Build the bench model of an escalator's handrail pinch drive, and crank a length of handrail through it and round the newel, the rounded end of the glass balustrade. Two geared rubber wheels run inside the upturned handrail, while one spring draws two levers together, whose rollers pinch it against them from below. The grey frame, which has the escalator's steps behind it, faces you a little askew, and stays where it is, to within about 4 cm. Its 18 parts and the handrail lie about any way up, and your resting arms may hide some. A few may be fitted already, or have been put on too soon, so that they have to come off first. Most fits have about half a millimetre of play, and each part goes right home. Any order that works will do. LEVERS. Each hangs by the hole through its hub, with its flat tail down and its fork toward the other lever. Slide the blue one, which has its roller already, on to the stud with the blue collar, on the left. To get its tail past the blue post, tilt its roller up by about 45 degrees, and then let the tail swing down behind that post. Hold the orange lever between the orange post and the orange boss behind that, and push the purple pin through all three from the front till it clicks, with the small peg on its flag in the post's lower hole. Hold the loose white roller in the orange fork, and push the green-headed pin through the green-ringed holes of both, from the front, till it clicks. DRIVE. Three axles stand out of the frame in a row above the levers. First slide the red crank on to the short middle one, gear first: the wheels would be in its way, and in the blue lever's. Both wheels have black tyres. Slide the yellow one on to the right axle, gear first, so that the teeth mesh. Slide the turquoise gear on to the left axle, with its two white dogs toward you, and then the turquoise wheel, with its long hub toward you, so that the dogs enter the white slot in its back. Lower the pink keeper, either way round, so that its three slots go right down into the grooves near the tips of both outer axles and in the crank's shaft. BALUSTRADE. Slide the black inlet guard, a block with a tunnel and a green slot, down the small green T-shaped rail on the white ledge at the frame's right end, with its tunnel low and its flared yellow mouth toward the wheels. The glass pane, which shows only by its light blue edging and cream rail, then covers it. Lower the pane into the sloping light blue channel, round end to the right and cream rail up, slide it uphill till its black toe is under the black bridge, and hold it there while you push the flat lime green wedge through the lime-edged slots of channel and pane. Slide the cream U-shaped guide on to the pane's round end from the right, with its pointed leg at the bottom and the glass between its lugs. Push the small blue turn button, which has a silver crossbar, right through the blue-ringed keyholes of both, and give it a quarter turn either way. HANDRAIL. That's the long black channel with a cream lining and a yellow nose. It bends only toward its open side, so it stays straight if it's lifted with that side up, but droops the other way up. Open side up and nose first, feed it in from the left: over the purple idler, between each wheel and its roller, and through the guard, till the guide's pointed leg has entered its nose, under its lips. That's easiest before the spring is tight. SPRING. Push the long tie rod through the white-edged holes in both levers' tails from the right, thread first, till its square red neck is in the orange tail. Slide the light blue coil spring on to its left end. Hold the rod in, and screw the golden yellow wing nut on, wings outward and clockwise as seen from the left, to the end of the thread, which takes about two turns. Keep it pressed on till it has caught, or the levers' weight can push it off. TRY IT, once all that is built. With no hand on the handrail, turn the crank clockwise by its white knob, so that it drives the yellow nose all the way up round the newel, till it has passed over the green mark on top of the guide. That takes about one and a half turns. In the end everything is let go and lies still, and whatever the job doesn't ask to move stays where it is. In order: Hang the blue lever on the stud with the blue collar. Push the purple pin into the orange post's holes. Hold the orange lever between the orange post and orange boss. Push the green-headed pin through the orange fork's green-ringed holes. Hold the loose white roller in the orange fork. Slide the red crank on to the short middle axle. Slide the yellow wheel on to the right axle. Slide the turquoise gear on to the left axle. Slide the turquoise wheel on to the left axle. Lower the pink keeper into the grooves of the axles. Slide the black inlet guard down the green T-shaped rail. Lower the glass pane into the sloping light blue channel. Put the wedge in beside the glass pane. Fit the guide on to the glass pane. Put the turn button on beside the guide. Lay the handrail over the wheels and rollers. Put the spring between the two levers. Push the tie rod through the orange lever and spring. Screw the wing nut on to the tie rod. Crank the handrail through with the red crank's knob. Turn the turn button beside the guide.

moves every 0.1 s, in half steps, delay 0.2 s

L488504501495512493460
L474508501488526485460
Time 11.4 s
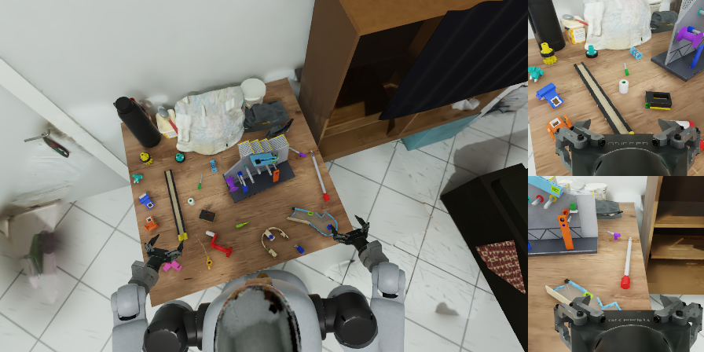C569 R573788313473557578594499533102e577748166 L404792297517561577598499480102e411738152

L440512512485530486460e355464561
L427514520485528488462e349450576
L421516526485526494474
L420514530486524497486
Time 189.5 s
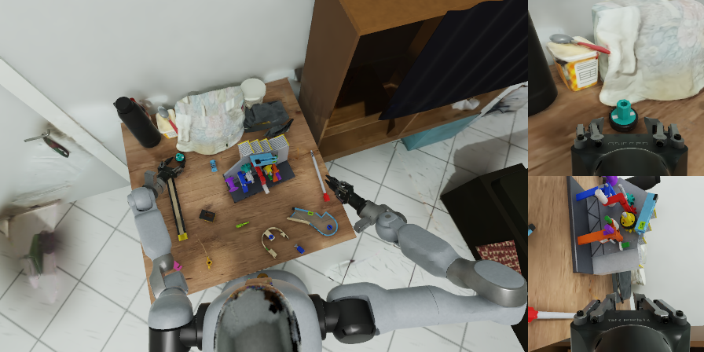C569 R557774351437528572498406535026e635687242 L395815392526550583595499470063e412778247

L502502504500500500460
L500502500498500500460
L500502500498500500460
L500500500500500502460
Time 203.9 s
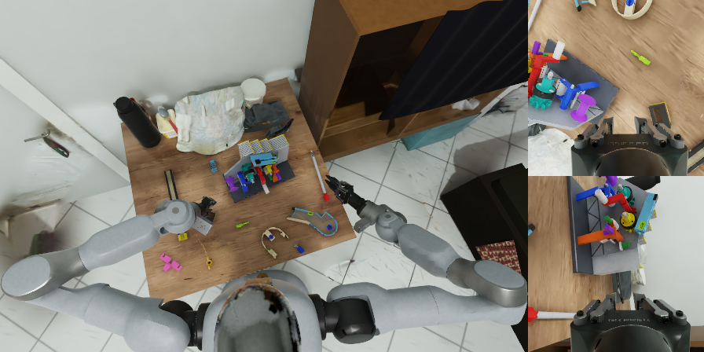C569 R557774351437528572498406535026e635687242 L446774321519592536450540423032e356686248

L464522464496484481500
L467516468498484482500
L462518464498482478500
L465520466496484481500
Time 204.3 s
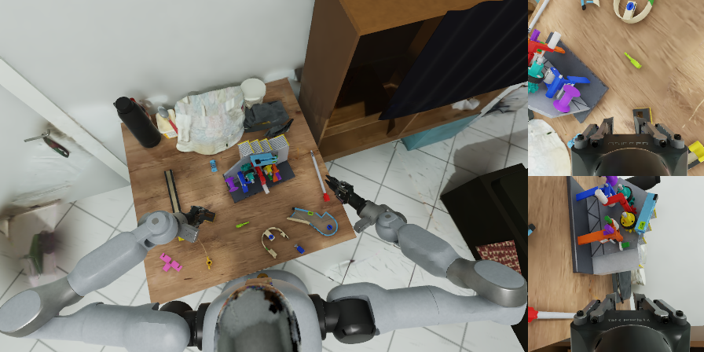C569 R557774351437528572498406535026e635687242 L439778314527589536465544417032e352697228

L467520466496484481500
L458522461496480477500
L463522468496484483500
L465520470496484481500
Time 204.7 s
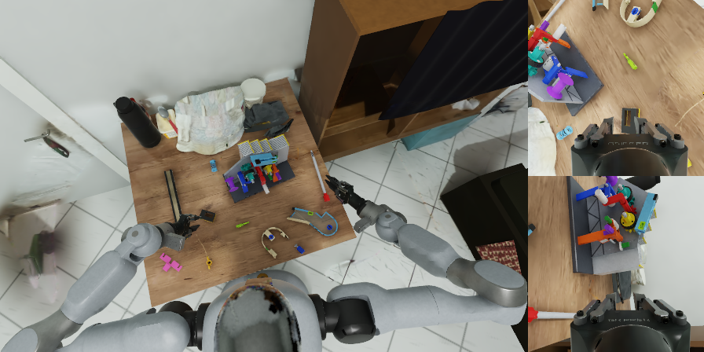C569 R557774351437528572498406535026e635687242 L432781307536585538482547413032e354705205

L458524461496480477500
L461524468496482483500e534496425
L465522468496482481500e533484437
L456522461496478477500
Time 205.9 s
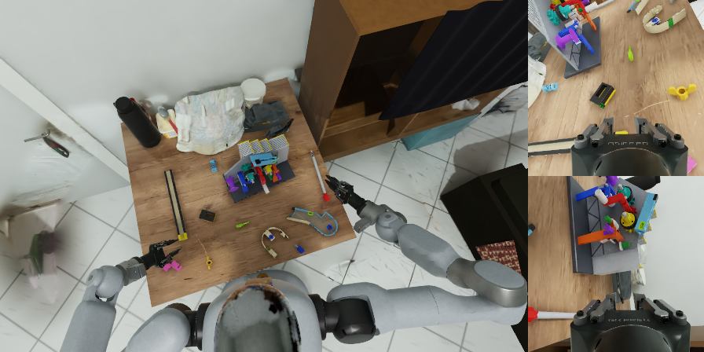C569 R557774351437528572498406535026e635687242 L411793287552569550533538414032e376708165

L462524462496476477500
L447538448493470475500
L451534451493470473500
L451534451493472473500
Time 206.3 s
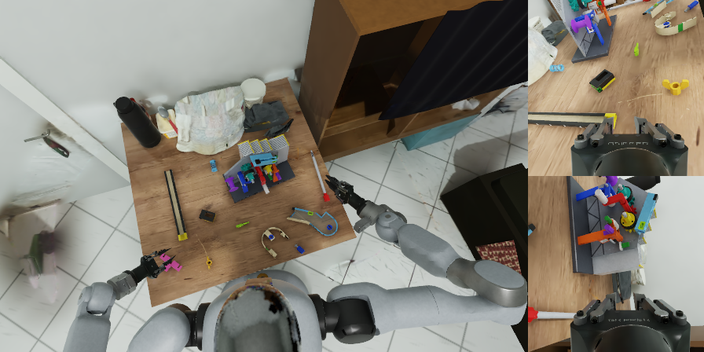C569 R557774351437528572498406535026e635687242 L404797280553563556551529419032e381707159

L453536449493470475500e511490489
L457532453492472477500e509492491
L464530456492476479500
L471524467496482485500
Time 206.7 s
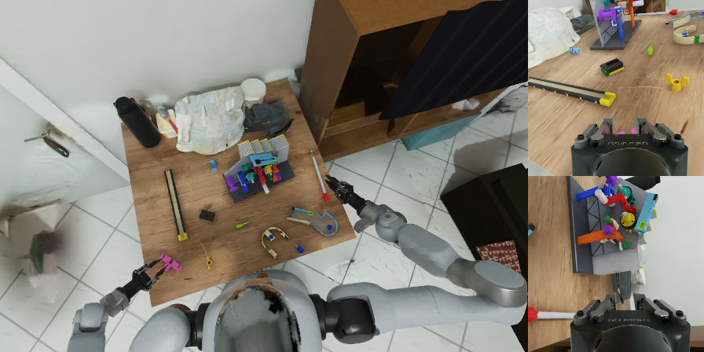C569 R557774351437528572498406535026e635687242 L395803271552555565571514431032e385706156

L480520476497488490500
L488518481497490492500
L490516483499492494500
L494512485499494494500
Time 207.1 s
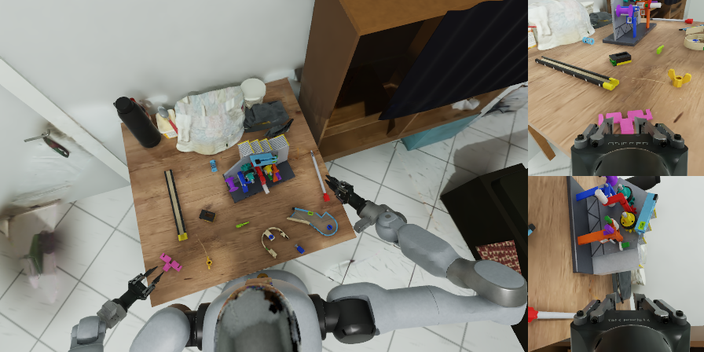C569 R557774351437528572498406535026e635687242 L391807265550552569579505439032e387707155

L493510489498494496500
L495510489498496496500e513516493
L495510489498496496500e515518492
L493510491498494496500
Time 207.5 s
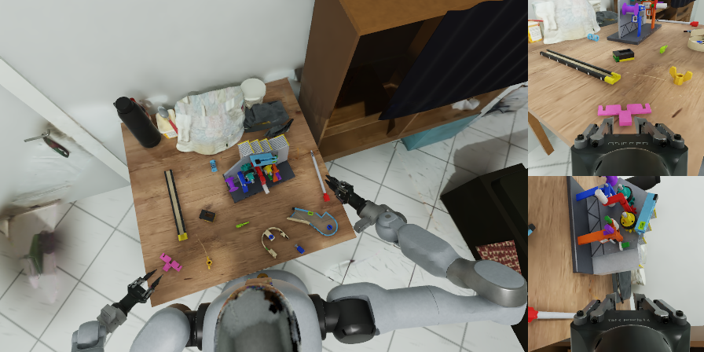C569 R557774351437528572498406535026e635687242 L389809263549551571582501442032e388708154

L495508491
L499506494
L498502500
hold
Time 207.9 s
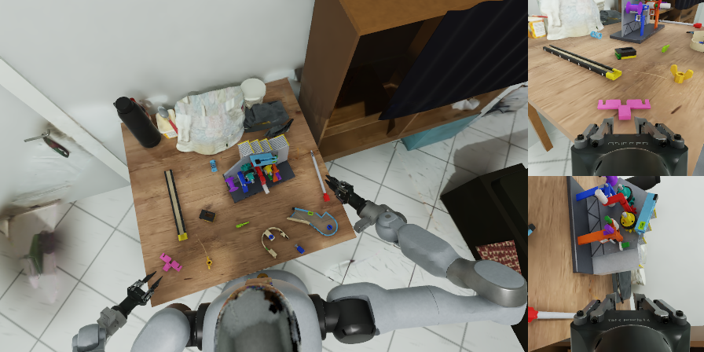C569 R557774351437528572498406535026e635687242 L388811261548550572583499445032e390710153

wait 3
L513508511
L520514522
L524514525502500500500
L514508516
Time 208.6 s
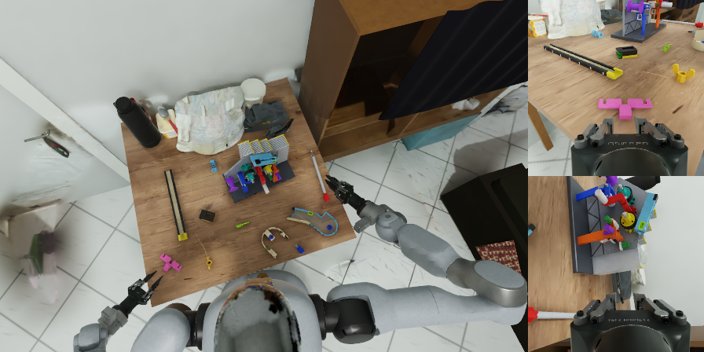C569 R557774351437528572498406535026e635687242 L390813263548550572584499445032e390712153

L513508511
L509510513
L511508513
L509506511
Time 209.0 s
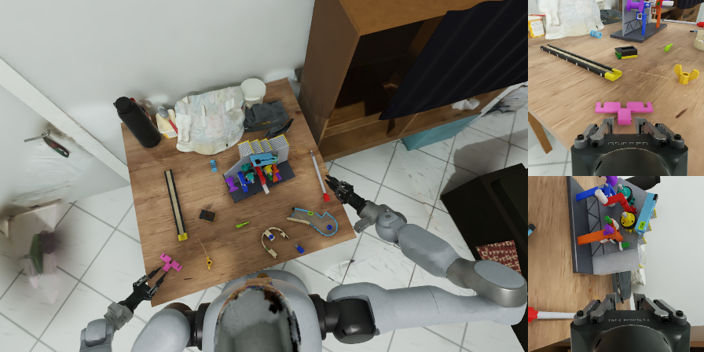C569 R557774351437528572498406535026e635687242 L392814266548550572584499445032e390714154

L507506509
L505504507
L505504507
L507506509
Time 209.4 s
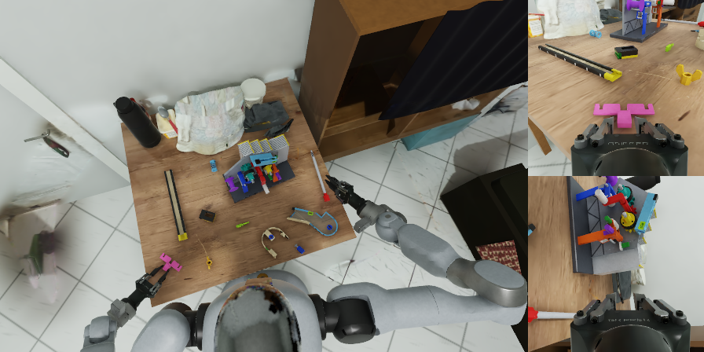C569 R557774351437528572498406535026e635687242 L393815268548550572584499445032e389716155

L505506507
L504502504500502500468
L502502500500500500468
L500502500500500500479
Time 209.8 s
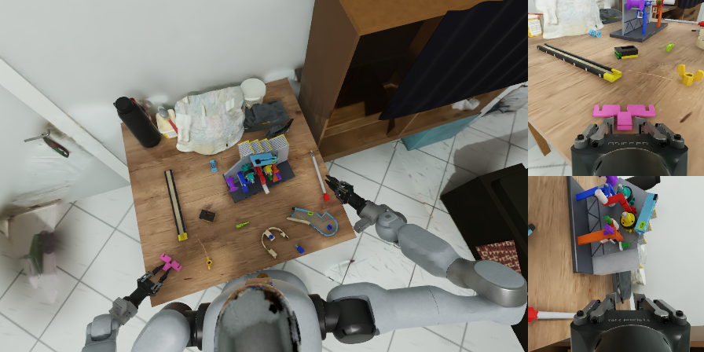C569 R557774351437528572498406535026e635687242 L394816269548550572584499445022e389716155

L500502500500500500479
L500500500500500500479
L500500498
L500502498
L500500498
L500500498
L500486500
L498470500
L519432514500504502490
L539406526499510506490
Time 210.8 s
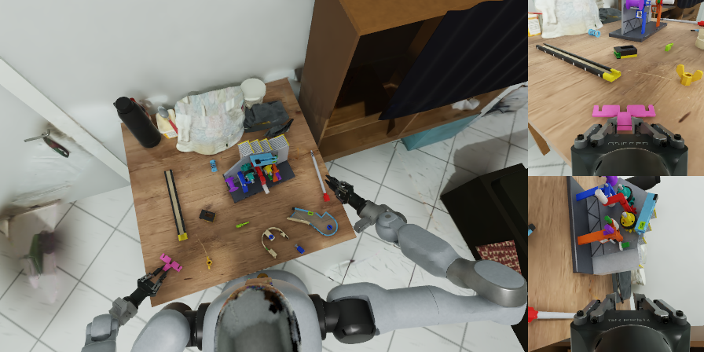C569 R557774351437528572498406535026e635687242 L394815269548550572584499445022e389715155

L556408540497522510490
L560424545494532515490e453444529
L561438547494536517490e439454544
L560446543492536517490
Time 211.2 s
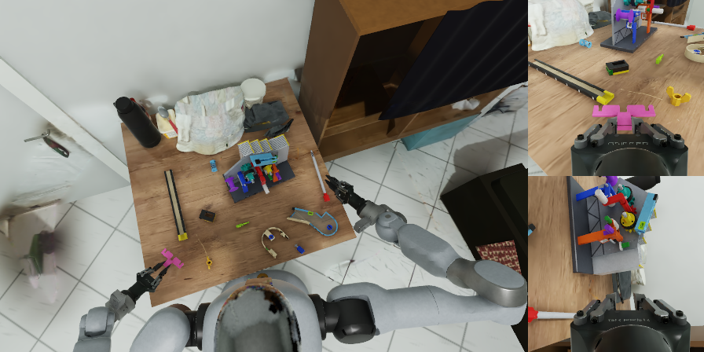C569 R557774351437528572498406535026e635687242 L401801273552556565578501437022e387705155

L558452542492536519490
L558454544494536519490
L558456544496536518490
L556458544496534520490
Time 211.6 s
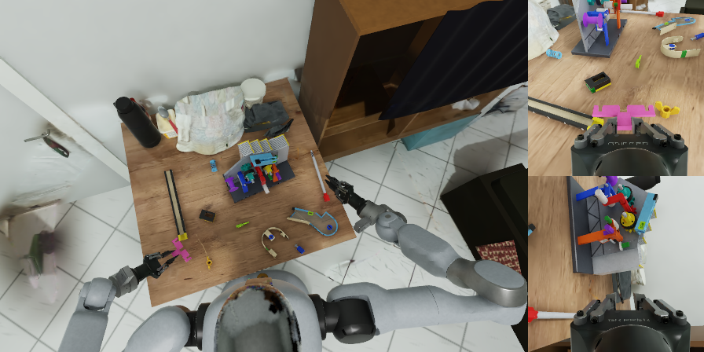C569 R557774351437528572498406535026e635687242 L412792281557567547560505420022e375699165

L535472530499522512490e460490556
L539472530499522512490e461490564
L543474533494526515490
L539472530499522512490
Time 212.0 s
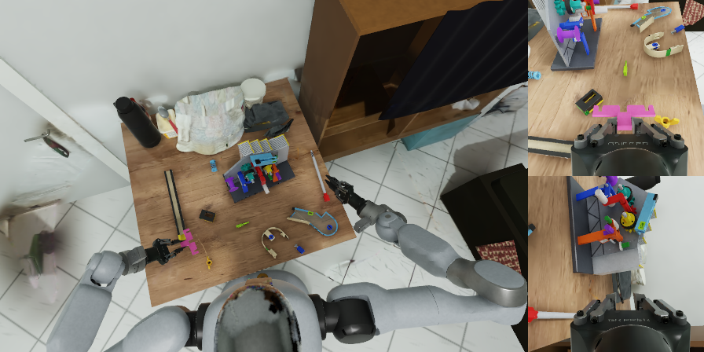C569 R557774351437528572498406535026e635687242 L420786288557575533543508410022e365699179

L535474530501520512490
L542472537498526518490
L541472535501522512490
L539476534501522512490
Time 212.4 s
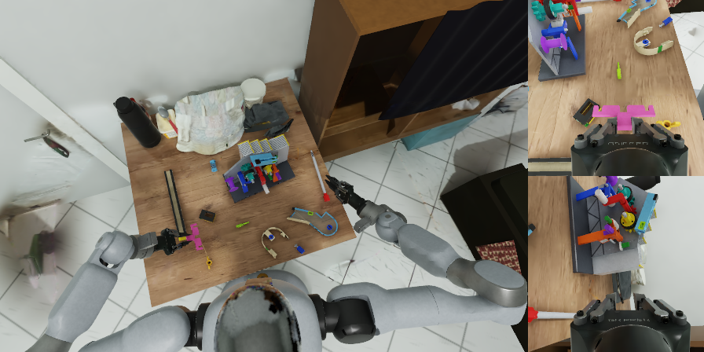C569 R557774351437528572498406535026e635687242 L429781295552583520524508403022e357699197

L544476539498526518490
L538474538502522514490
L534476536502520514490
L542476541500524518490
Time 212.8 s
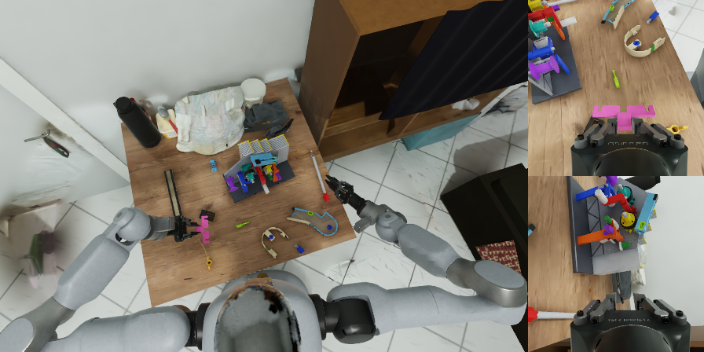C569 R557774351437528572498406535026e635687242 L436777300547587512509509401022e352699217

L540474538503520512490
L534478538503518512490
L542476543504524519490
L538476538504520515490
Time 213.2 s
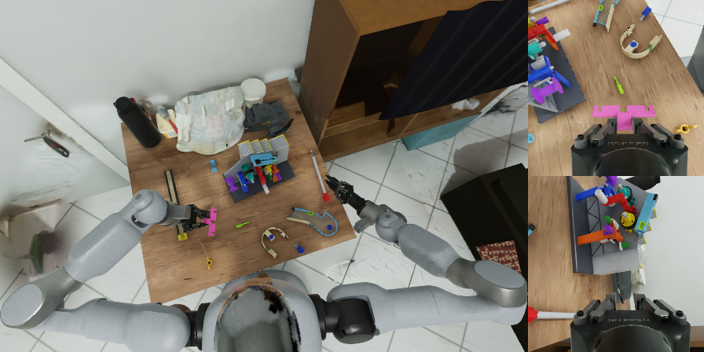C569 R557774351437528572498406535026e635687242 L443774307539592506494509401022e353698237

L536478538504518515490e531488590
L541478545504524519490e543478605
L543480535505520513490
L536482538506518515490
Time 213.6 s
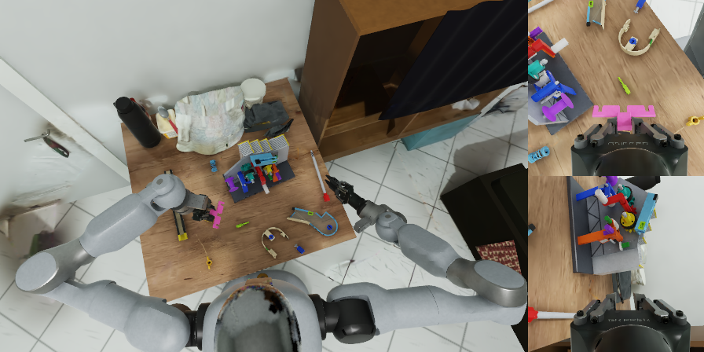C569 R557774351437528572498406535026e635687242 L452769315526596503475509404022e359693259

L542482541506524519490
L537482534505518513490e552442564
L532484536506518515490e555432554
L539484544510524521490
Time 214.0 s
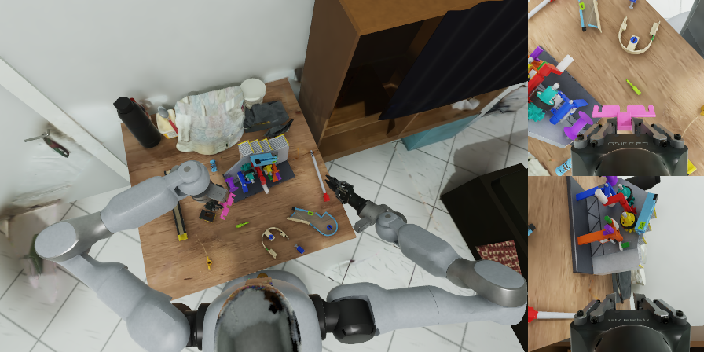C569 R557774351437528572498406535026e635687242 L459766321518598503462510408022e369688275

L535486532509518513490
L531488533509516513490
L540486542510524519490e584426545
L555480548514530524490e606412547
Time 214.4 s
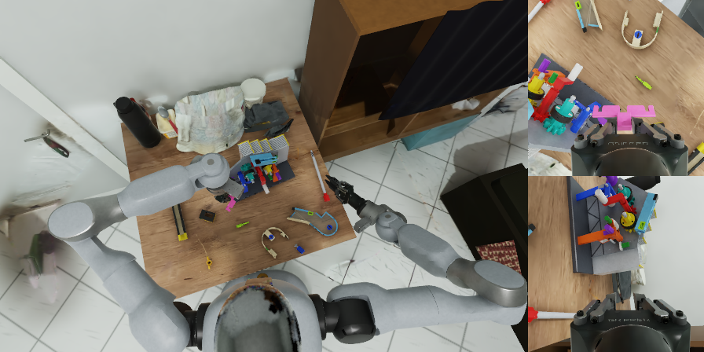C569 R557774351437528572498406535026e635687242 L465764328507599507449510415022e381677286

L543480553516528524490
L545486545516528522490
L546488543518528522490e594442520
L544490541518528522490e597440512
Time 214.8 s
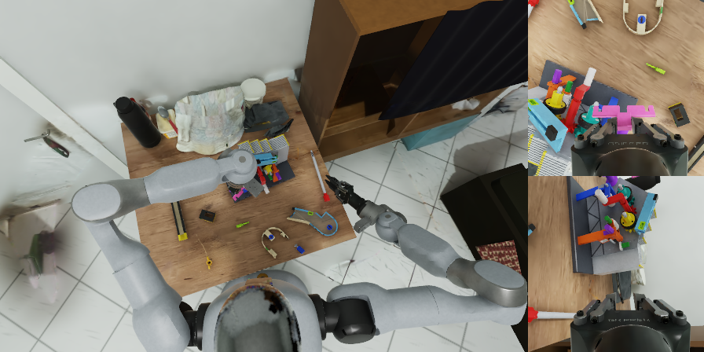C569 R557774351437528572498406535026e635687242 L475761337494598516431508428022e399664294

L540490542518526522490
L540496538518526520490
L537500532516524516490
L526500521513516511490
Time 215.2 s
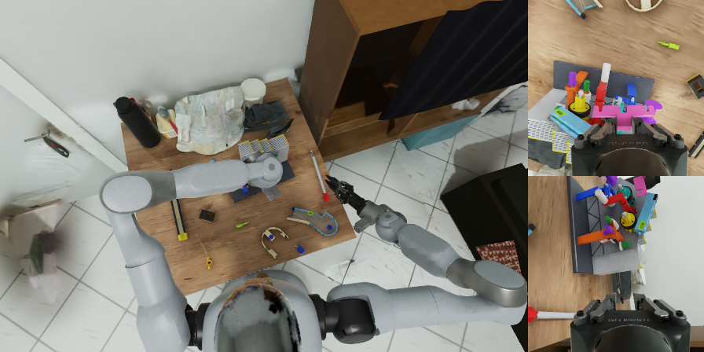C569 R557774351437528572498406535026e635687242 L484760346484594531417504444022e416656298

L517506514507510507490e538488500
L517512510506508505490e532494501
L511514507506506505490
L511512507504504504490
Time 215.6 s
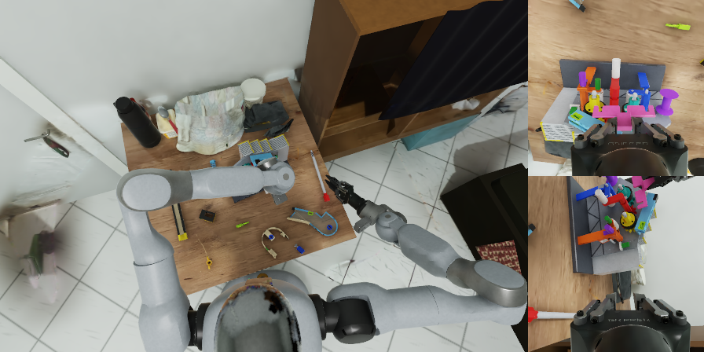C569 R557774351437528572498406535026e635687242 L489761350481590540412502453022e426654299

L510510505502504504490
L510508505
L508510503502504502490
L508510505
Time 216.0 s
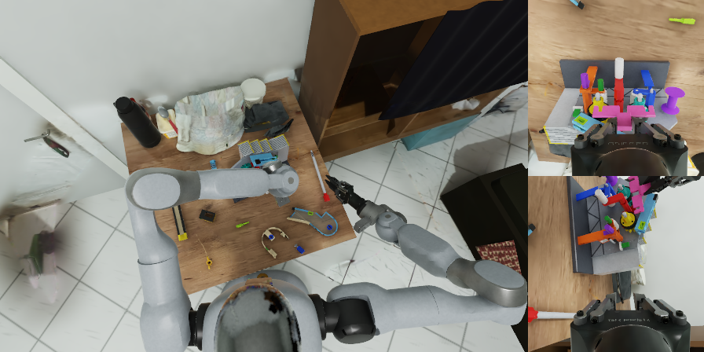C569 R557774351437528572498406535026e635687242 L491763351480588543410500456022e430654300

L508508503504504502490
L506504503
L504502498e497510506
Le493510505
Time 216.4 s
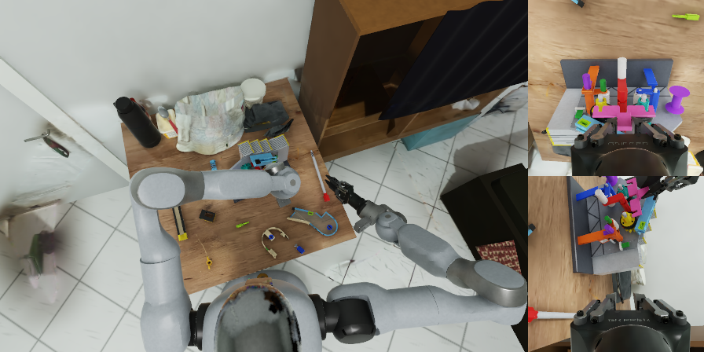C569 R557774351437528572498406535026e635687242 L492765352479587545409500458022e432655300

L502500496
hold
hold
hold
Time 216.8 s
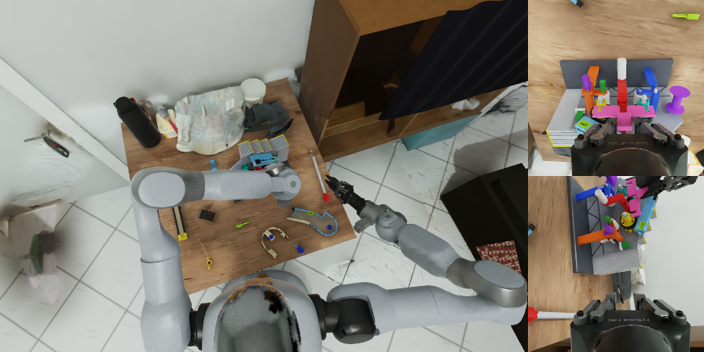C569 R557774351437528572498406535026e635687242 L492765352479587545409500458022e432656301

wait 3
L502502500
L502504498
L502508496
L502510496
L502512496
L500514500
L500512500
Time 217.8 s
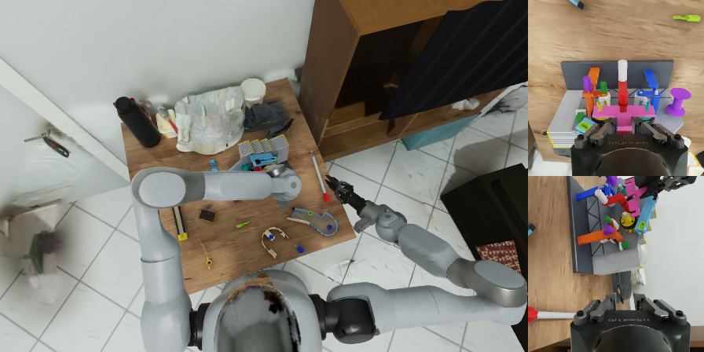C569 R557774351437528572498406535026e635687242 L493766352479587545409500458022e432657301

L498508502e495514508
L498504504e493514507
L498504504
L502506502
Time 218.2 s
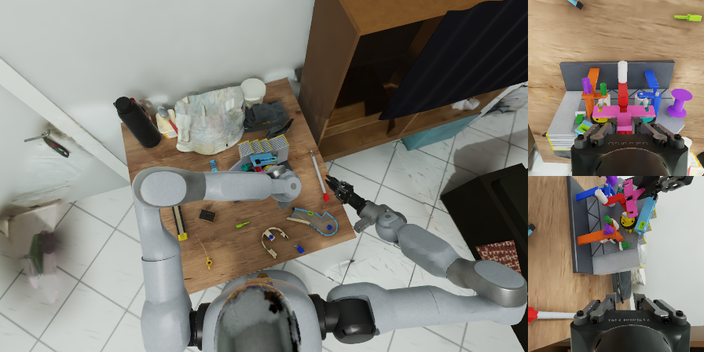C569 R557774351437528572498406535026e635687242 L493767352479587545409500459022e432658302

L502510500
L502512500
L500512500
L498508500
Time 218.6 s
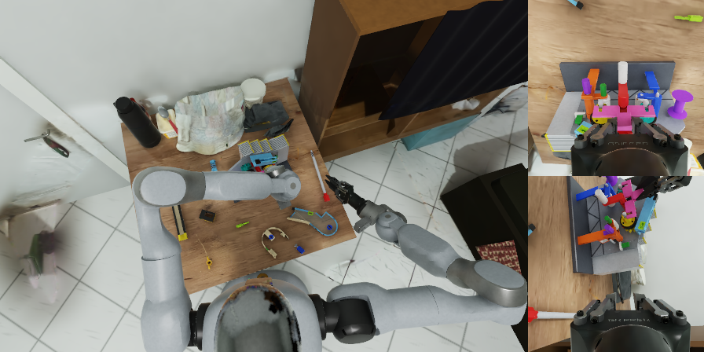C569 R557774351437528572498406535026e635687242 L493768352479587545409500458022e431659303

L500504500
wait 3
L500506500
L500510500
L500512500
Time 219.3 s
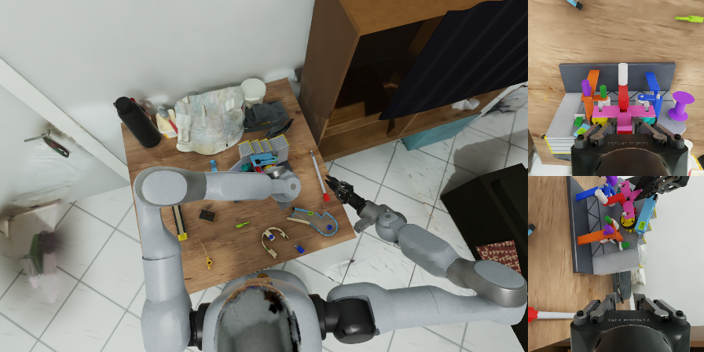C569 R557774351437528572498406535026e635687242 L493769352479587545409500459022e432660303

L500510500
L500510500
L500510500
L500506500e493514505
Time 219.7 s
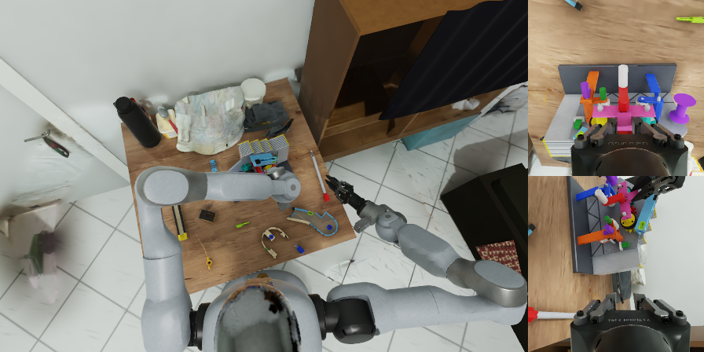C569 R557774351437528572498406535026e635687242 L493771352479587545409500459022e432661303

L500504500e493512505
hold
hold
hold
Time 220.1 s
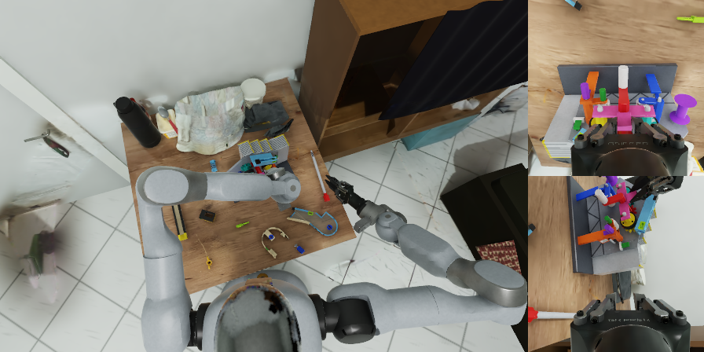C569 R557774351437528572498406535026e635688242 L493772352479587545409500459022e432663304

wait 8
R485510494503488490530 L500504500500500500515
R469522487508476481530 L500504500500500500515
R455526485511474477521 L503490494500500500513
R445528484511474477506 L505474490500500500505
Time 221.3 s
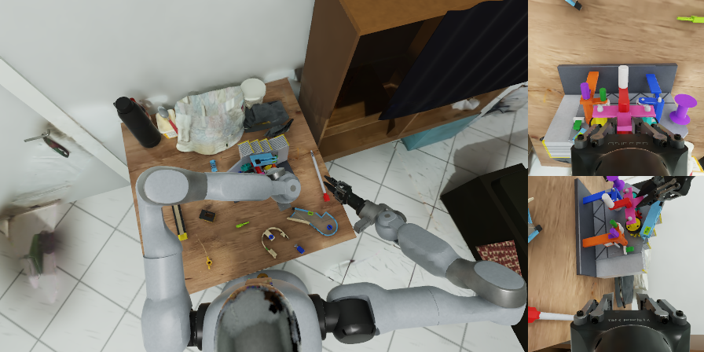C569 R553777349433531567487406531050e635693240 L493772352479587545409500459031e432662304

R435520483512474481500 L512452477
R433514487514478485500 L516440467
R449508492511484489500 L515448473
R445510488511484491500 L482464482501502494500
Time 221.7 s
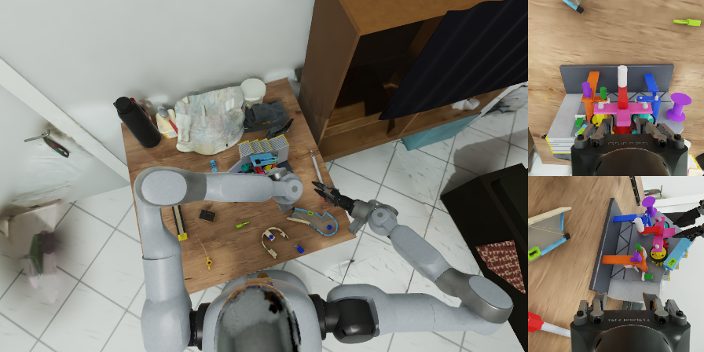C569 R543783345428538557468408522055e635709233 L494766349479587545409500458036e430660303

R439518483513482487500 L449472485501502488500
R438518481511484489500 L443476486501500488500
R437514483511484489500 L445486484501504488500
R434516481513482487500 L439492489502504484500e400492457
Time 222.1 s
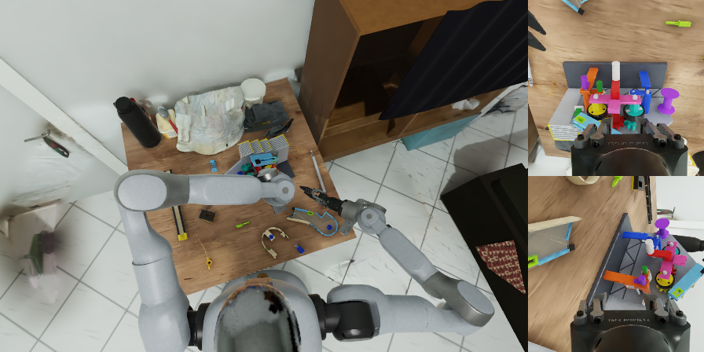C569 R532787342425541552458410509055e632723231 L489759346484587546409505458036e420655298

R434516481513482487500 L431496491501502486500e398498453
R434516481513482489500 L429500486499502488500
R432514481515482490500 L429502488499502486500
R434516479513484489500 L431500491501502486500
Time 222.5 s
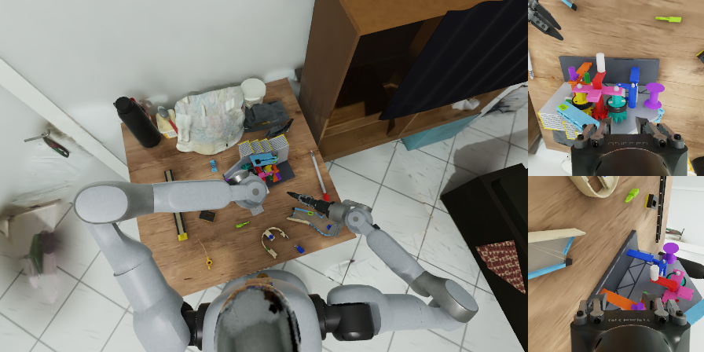C569 R520791339423544546448415495055e629733233 L476757345494588547410515460036e401655290

R432514479513484489500 L433502489501502486500
R432514481515482490500 L431502489499502486500
R434514481515482490500 L433502491499502488500
R436514481517484490500 L435500491501502488500e420556425
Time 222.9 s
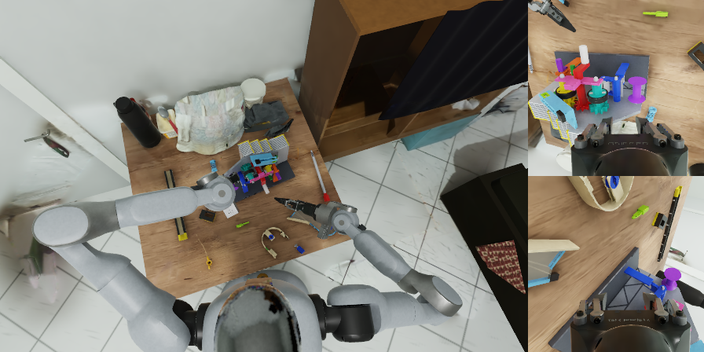C569 R508795335422546542442421480055e624743236 L462757344504588548411525461036e381661277

R434514481517484490500 L433500491499502488500e422566417
R436514479515484492500 L435502489499500488500
R440512481517484492500 L436498495501500488500
R440512481519482490500 L432500493499500488500
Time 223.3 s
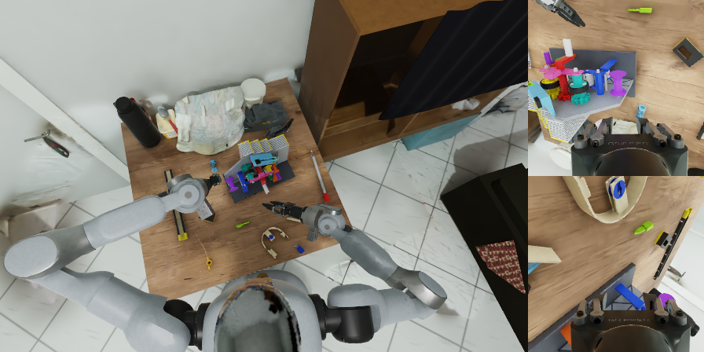C569 R494799331421548538439431462055e618751240 L447757343513587548414534462036e363673259

R440512481517484492500 L432500495499500490500
R441512484517484492500 L432498497499500490500
R442514482517484492500 L430498497499500488500e474566421
R445510484517484492500e480514534 L430496499499498488500e482564426
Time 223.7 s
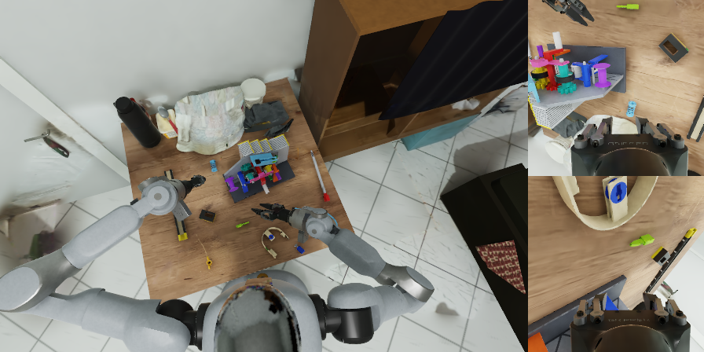C569 R484801328421549536439440448055e613756244 L435758341519586547416539463036e355683244

R446510482517484492500e480512536 L430494497499498488500
R447512486519484492500 L428492494499500488500
R447512484517484492500 L430494495497500488500
R441512484521482490500 L460492502499498494500
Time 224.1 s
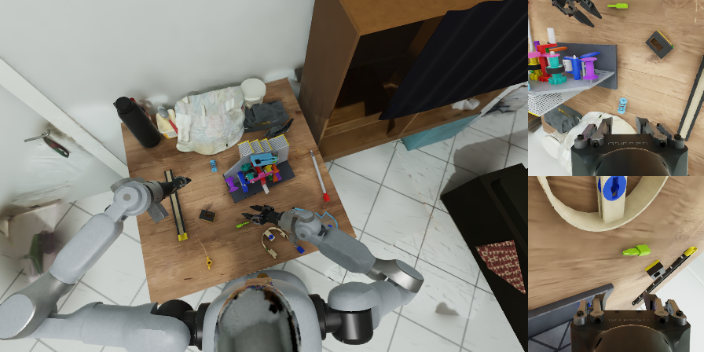C569 R473804325420550533442452434055e609760250 L421758340527585546419546463036e352694230

R434512481527478489500 L485492504
R430512478529476491500 L502494502
R434512481527476491500 L502496500
R461508488515486494500 L502496500
